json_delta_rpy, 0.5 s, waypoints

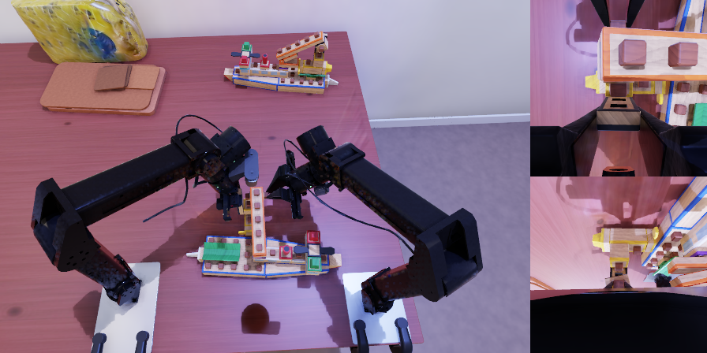R 224 -39 132, -7 71 -71, -100 -10 0, 13. L 217 42 121, 2 -26 -97, -100 -9 0, 31. Camera -110 -43 851, 47 2 -88, 4 -100 0

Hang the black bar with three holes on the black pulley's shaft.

{"right": {"position": {"x": 0.0, "y": 0.0, "z": -0.2}, "rotation": {"roll": 0.0, "pitch": 0.1, "yaw": 0.0}, "grip": 0.00}, "left": {"position": {"x": 1.1, "y": -6.9, "z": 0.2}, "rotation": {"roll": 0.0, "pitch": -0.1, "yaw": 0.4}, "grip": 0.00}}
